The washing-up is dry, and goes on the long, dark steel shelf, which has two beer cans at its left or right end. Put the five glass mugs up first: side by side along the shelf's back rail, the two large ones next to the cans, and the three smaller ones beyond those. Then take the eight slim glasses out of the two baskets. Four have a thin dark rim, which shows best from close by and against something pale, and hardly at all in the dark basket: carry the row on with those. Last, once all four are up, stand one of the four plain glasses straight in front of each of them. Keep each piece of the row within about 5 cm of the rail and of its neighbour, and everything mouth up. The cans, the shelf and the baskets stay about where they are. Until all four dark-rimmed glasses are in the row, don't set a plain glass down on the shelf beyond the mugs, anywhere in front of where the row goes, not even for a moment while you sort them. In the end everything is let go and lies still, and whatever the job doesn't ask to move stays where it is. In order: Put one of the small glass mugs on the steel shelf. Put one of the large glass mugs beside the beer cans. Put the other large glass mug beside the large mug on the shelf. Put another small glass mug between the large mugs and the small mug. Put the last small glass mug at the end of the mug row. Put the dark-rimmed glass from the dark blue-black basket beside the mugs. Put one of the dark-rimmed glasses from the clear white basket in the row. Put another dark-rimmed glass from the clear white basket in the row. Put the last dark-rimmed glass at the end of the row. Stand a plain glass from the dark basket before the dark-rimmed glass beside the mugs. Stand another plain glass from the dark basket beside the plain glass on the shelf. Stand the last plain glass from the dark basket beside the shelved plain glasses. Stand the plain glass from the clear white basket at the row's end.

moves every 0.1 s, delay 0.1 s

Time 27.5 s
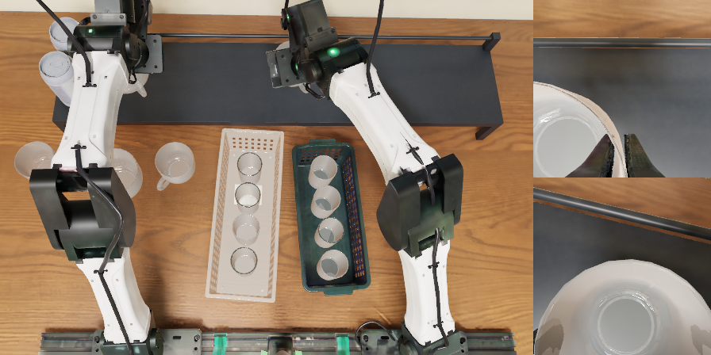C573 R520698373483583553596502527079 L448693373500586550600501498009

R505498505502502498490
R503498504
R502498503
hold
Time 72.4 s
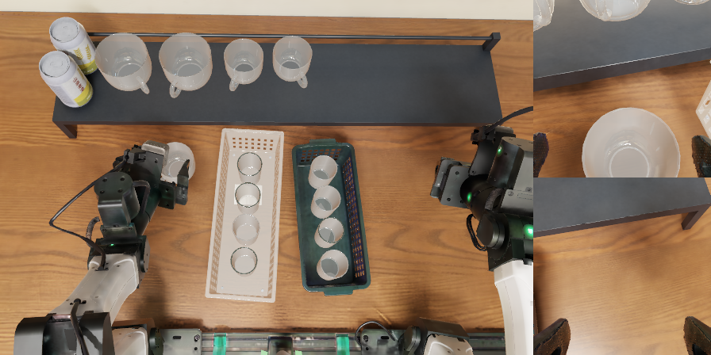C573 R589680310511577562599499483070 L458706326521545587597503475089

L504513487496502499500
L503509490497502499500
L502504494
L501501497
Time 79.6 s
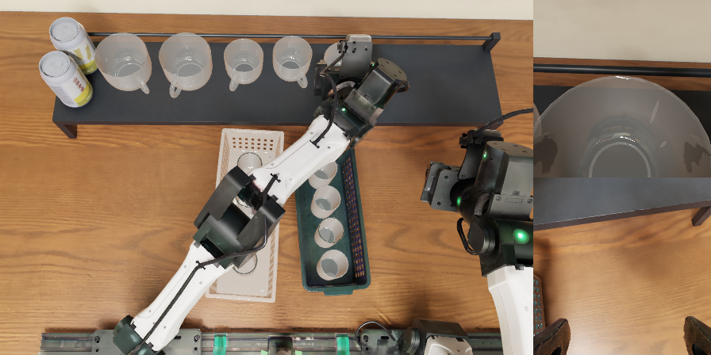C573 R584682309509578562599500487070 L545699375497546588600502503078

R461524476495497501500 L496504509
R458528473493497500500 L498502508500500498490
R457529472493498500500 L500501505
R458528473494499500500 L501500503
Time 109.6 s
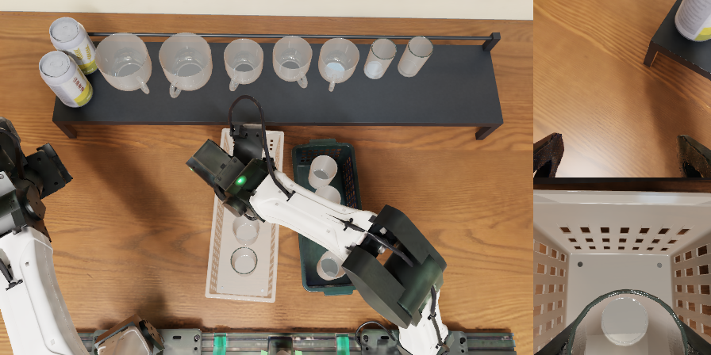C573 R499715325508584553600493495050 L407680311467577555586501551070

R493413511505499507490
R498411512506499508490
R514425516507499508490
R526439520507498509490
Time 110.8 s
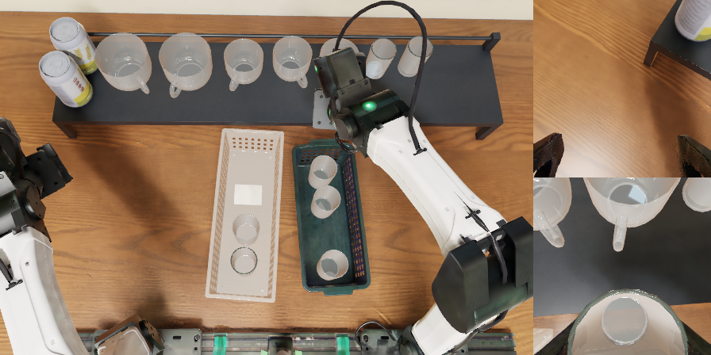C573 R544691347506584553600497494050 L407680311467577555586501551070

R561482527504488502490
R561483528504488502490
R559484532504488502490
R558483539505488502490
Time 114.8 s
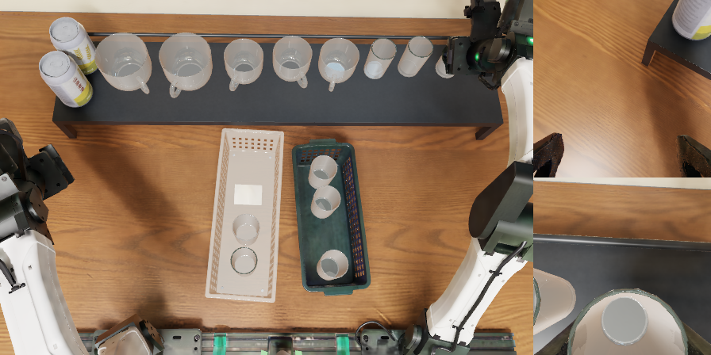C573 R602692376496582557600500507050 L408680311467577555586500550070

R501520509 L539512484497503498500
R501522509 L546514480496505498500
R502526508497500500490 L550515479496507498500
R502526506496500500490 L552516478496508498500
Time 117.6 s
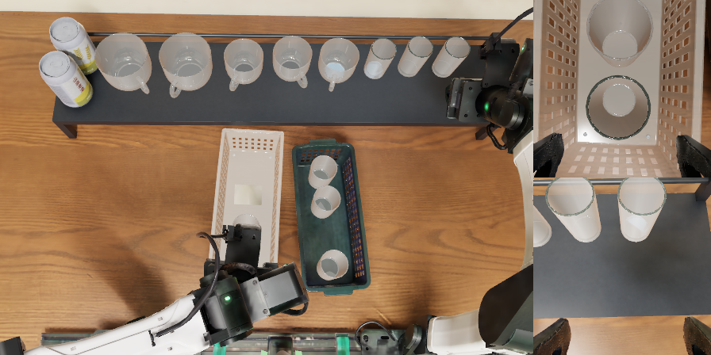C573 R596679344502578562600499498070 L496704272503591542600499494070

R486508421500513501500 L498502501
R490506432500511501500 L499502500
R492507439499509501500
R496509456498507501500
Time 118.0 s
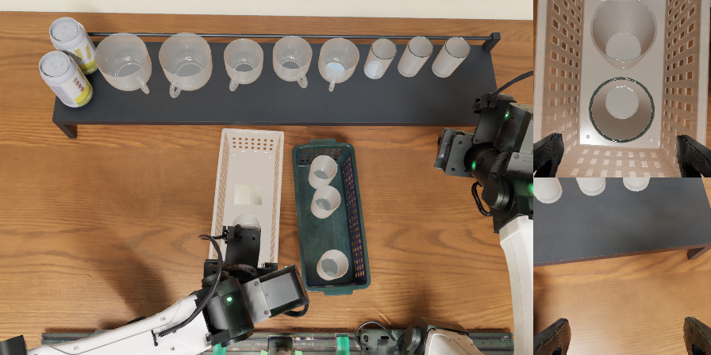C573 R590677321508576565599500488070 L496705272502590543600501495070

R498511467497504500500
R500513479496503500500
R500514485496502500500
R500514489496502501500
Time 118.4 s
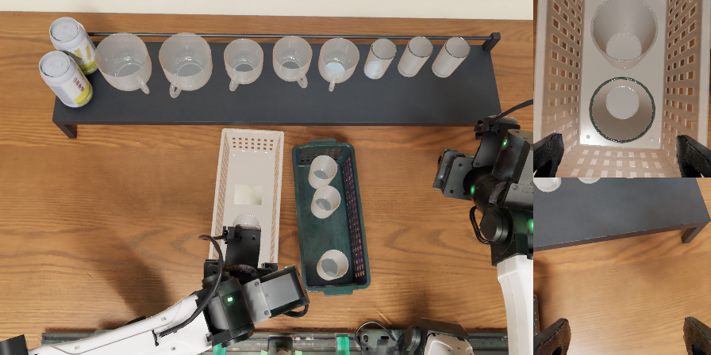C573 R589676313510575565599500485070 L496705272501590543600501495070

R500513489496501501500
R500512489496501501500
R500512490496501500500
R500509492
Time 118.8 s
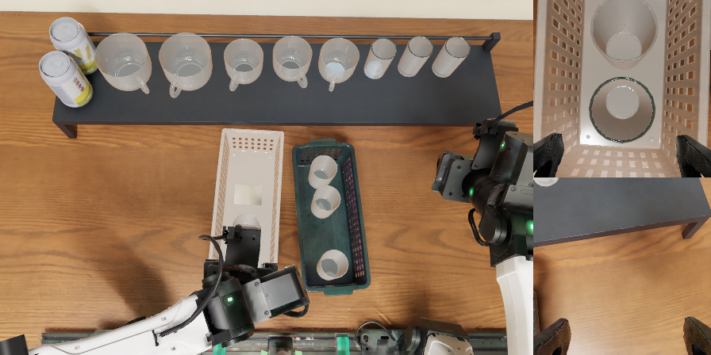C573 R589678312510576564599500484070 L496705272501590543600501495070

R501505495
R501503497
hold
hold
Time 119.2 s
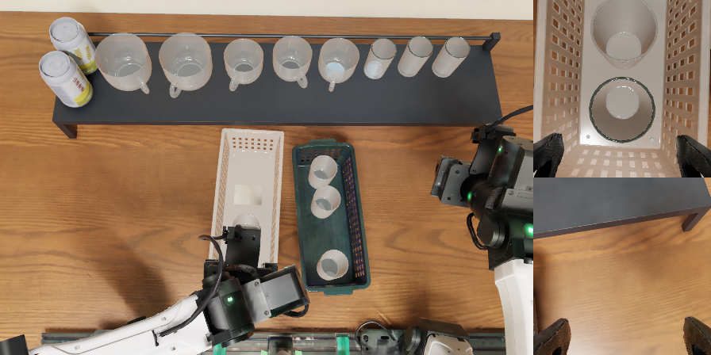C573 R589680311511577563599500484070 L496705272501590543600501495070

hold
hold
L500504503
L501509505
L499517509
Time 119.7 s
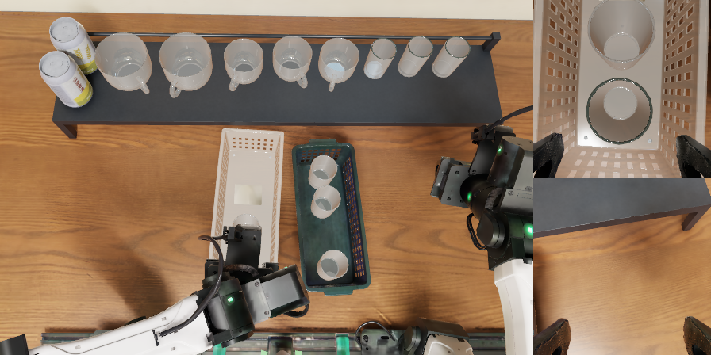C573 R589680311511577563599499484070 L497705272502590543600500495070

L497522512499499502500
L495522511499499503500
L496520508498500503500
L496516506
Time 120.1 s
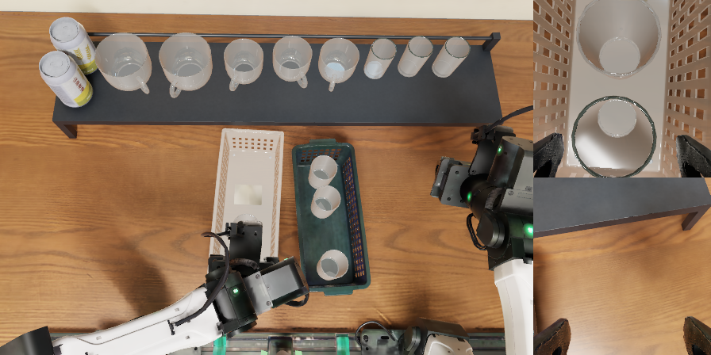C573 R589680311511577562599499484070 L497712276501590544600500496070

L497514505
L497512504498502501488
L498510504498501501488
L498507502498501501473
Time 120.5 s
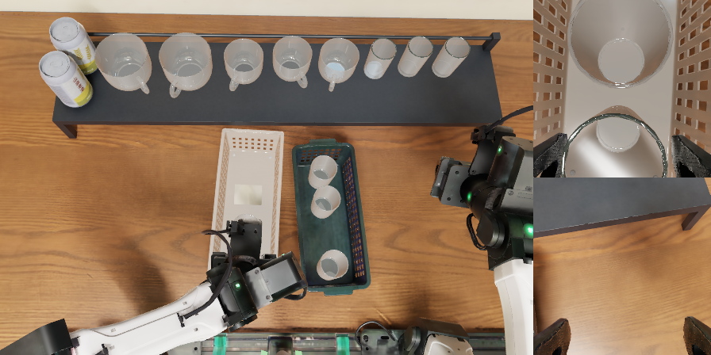C573 R589680311511577562599499484070 L497717277501590544600501496062

L498504501499501501478
L499501499499502500487
L500500498499502500487
L503496501499502500488
L505492503
L507477505
L509463507
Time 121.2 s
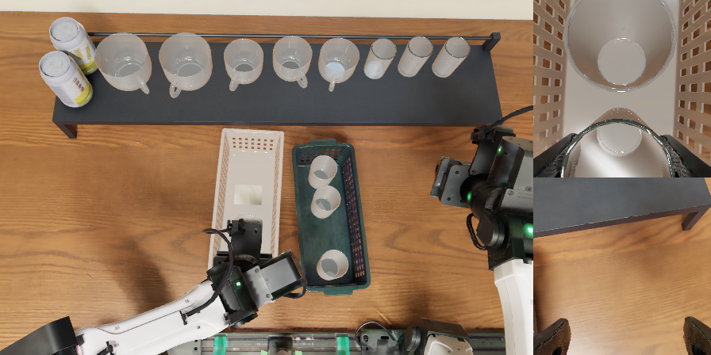C573 R589680311511577562599499484070 L496717277499590543600503496050

L509441509501502496490
L507424510502501494490
L496416511503502493490
L489417513504503492490
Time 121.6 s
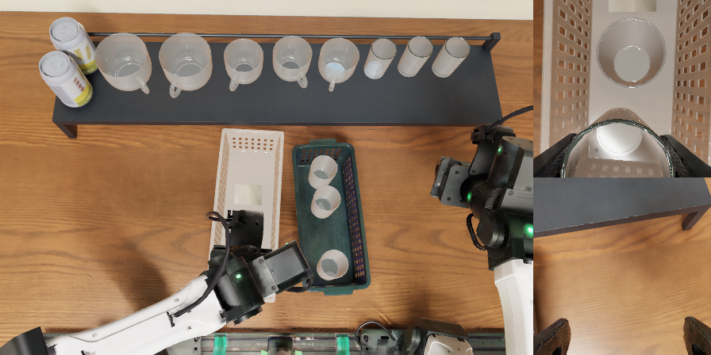C573 R589680311511577562599499484070 L495702278496591541600507495050

L474435514503505494490
L464451514502506495490
L451475515502507497490
L444490516502510498490
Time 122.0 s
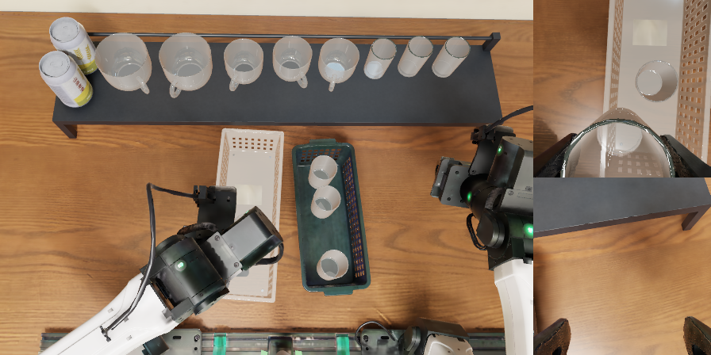C573 R589680311511577562599499484070 L484684283499591542600502497050

L446515517501512499490
L453535516499515501490
L470553517497518502490
L482561517498518501490
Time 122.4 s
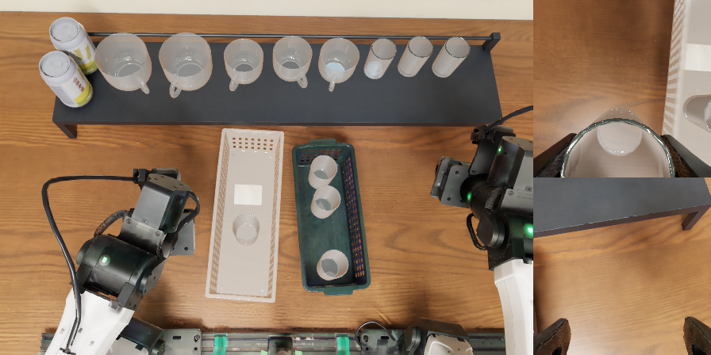C573 R589680311511577562599499484070 L466688290500589545600500501050

L494556514498516500490
L500550510497512499490
L504532507498509498490
L504520505499505498490
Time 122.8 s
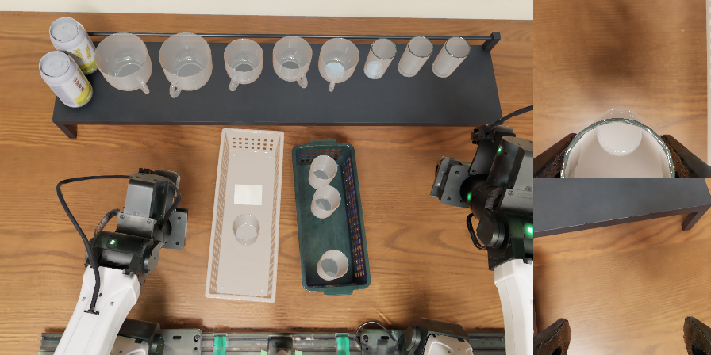C573 R589680311511577562599499484070 L460711297502591542599502489050

L503507504501504498490
L502500503501502498490
L502497502501502498490
L502496503501502498490
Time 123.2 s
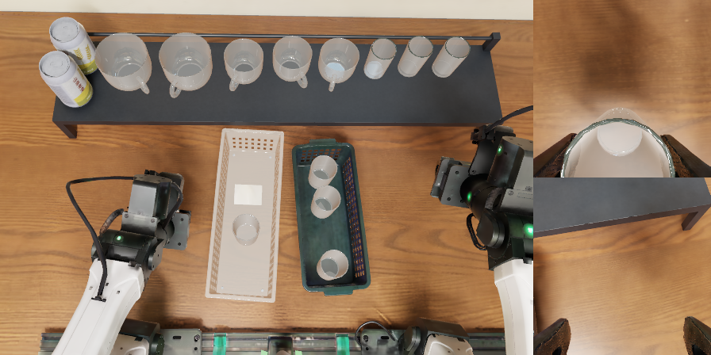C573 R589680311511577562599499484070 L460715297503591541599503486050

L502496503501502498490
L502496503502502498490
L502496503
L501496503
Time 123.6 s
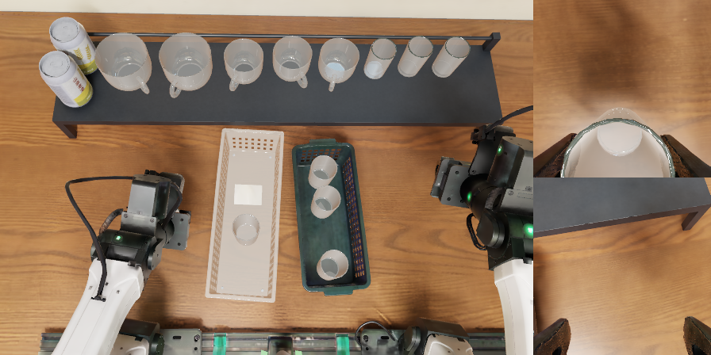C573 R589680311511577562599499484070 L461715297504591541599502485050

L501497502
L500497502
L500497502
L500497501
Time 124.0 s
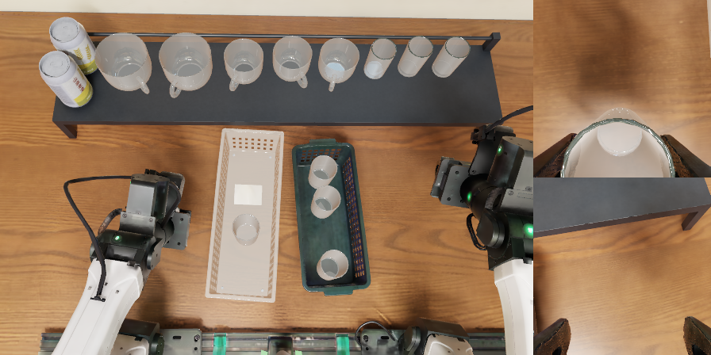C573 R589680311511577562599499484070 L461715298506591542599501484050

L500498501
hold
hold
hold
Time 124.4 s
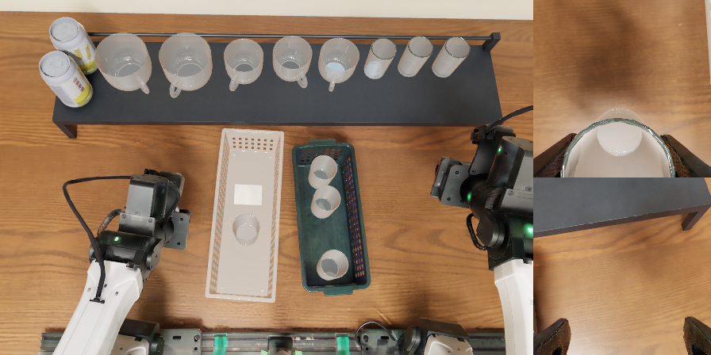C573 R589680311511577562599499484070 L461714298506590542599501484050

L500503502
L499506503
L499510502
L498516499496499500490
L498519497495499500490
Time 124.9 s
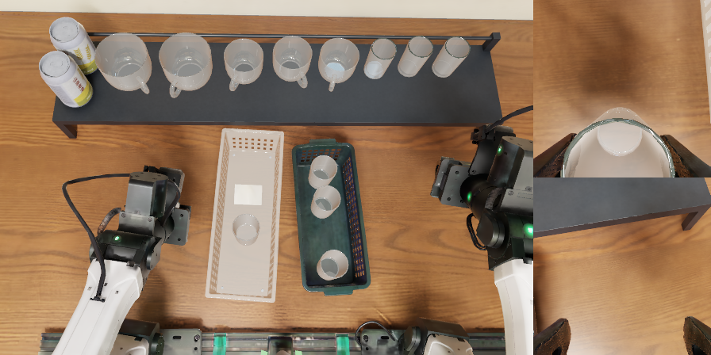C573 R589680311511577562599499484070 L461714300506589546599501485050

L498518497496499500490
L499514496496500500490
L499511494496500500490
L499509494496500500490
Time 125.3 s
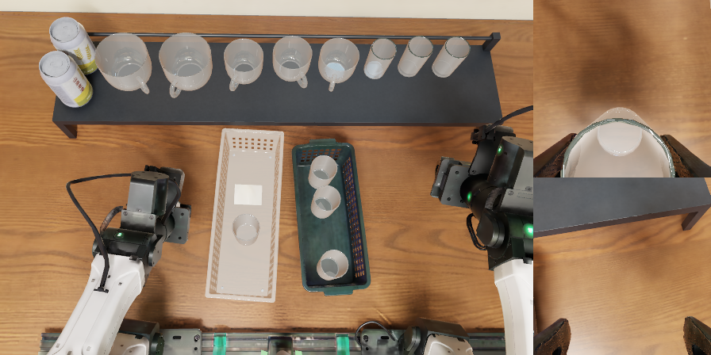C573 R589680311511577562599499484070 L461717301506589545599501485050

L499508495497500500490
L499508495497500500490
L500508495497500501490
R496500500500500500509 L500507495497500501490
R492501500500500500509 L500504497
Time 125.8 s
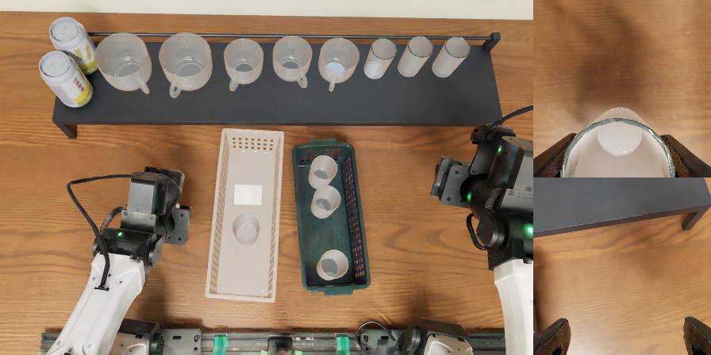C573 R589680311511577562599499484072 L460718300506590543599500486050

R483502498500500500505 L500502499499500500522
R475504497 L500501499499500500522
R464505496 L501494505502500500514
R458507495500503501500 L502487511505500500500
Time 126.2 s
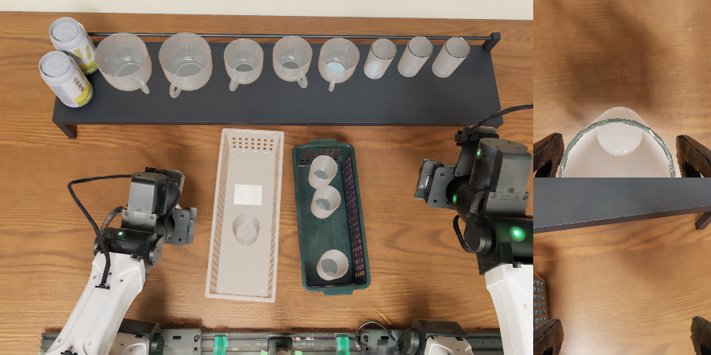C573 R581681310509577563599499488079 L460718300506590543599500486070

R452508494500504501500 L501482508504500500500
R450508493501506501500 L501478505504500500500
R448509494501506500500 L500465499505500500500
R448511496500507500500 L499455494506500499500
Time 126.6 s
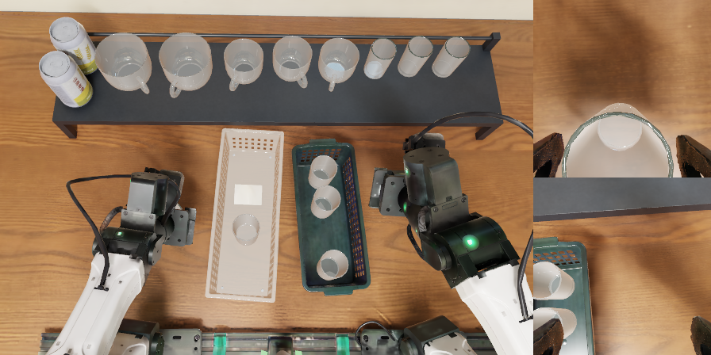C573 R561683308504578563600500494079 L460717299506591541599500486070

R448509498501507500500 L495452498507500499500
R446503500503507501500 L491454502507500500500
R442495503506506503500 L475457507507495500500
R440494503506506503500 L463458511508491500500
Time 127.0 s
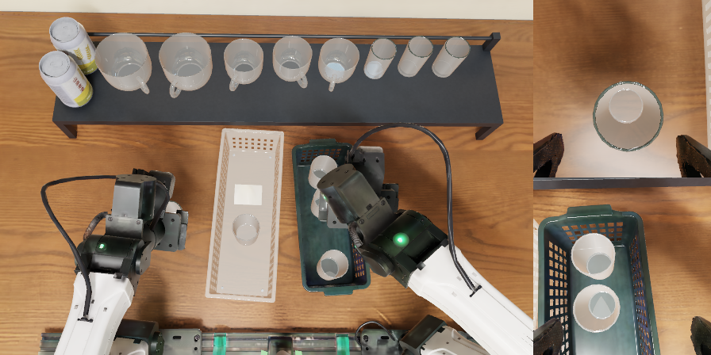C573 R542690304505580559600496497079 L457706296505590543599501488070

R439495503505505503500 L449457517511483500500
R437497503505504503500 L443458518512478501500
R436497502505503504500 L439460519512474501500
R436498501505503504500 L438463521511472502500
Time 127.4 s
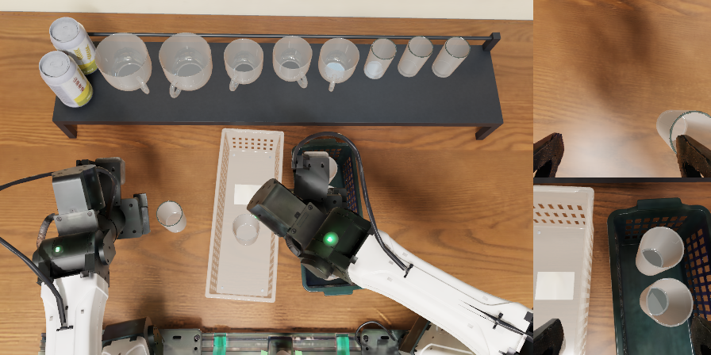C573 R521692303504580560600496498079 L439696300493586550599501511070

R435498501505502503500 L437464522511471503500
R434499500504502503500 L435464521511469503500
R433500500504501503500 L441466517508475503500
R433501499504501503500 L449468515506482503500
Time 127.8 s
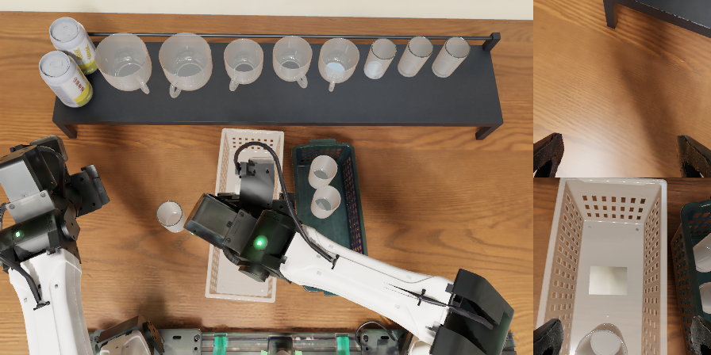C573 R500694302503579561600496500079 L420687307477581554592500539070

R433503499504500503500 L463473511505490503500
R432504498504500503500 L473477509504494503500
R435507496504500503500 L484482506503497502500
R437509495503500503500 L491485505503499502500
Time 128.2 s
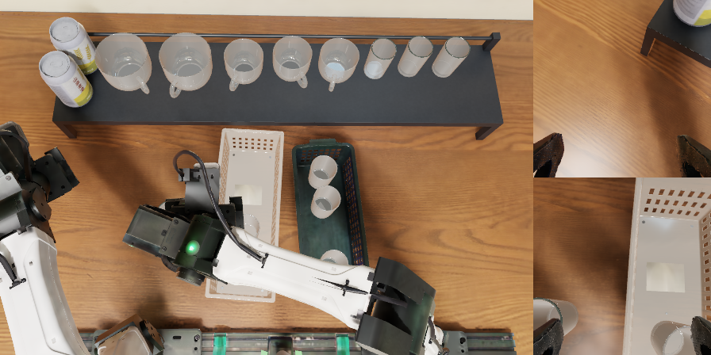C573 R481697301501579561600497502079 L409683310470579553587500550070

R448513493503501503500 L495487503503499502500
R457515493503502503500 L495487503502499502500
R474517493503502502500 L495487502502499502500
R485517494503502502500 L495487503503499502500
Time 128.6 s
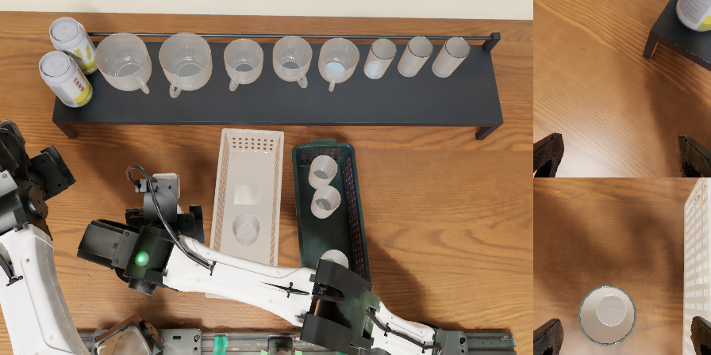C573 R463702297500579561600497504079 L408682311469579553586500550070

R493512496503502502500 L496490501
R498512498503502501500 L498495500
R501511498503501499500 L499495500
R500506499503501500500 L500497500
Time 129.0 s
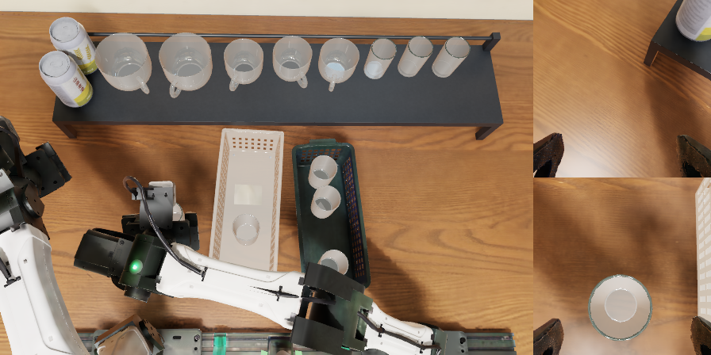C573 R462706296499579562600499503079 L407680311468578554586500551070

R497501500503501501500 L500498500
R497499501503501501500
R497498501503501501500
R497499501503501501500
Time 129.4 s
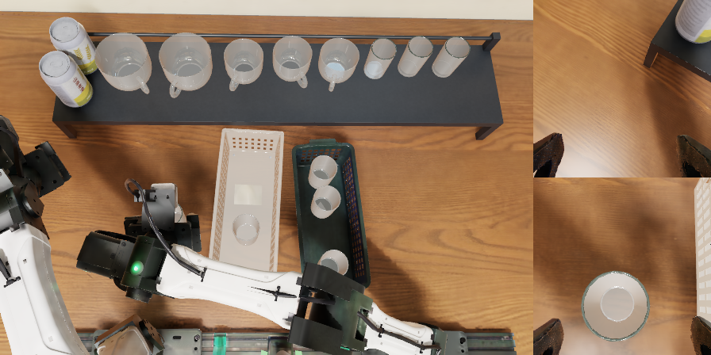C573 R462707296500579562600498502079 L407680312468577554586500551070

R497499500
R497500500
R498501501
R498501501
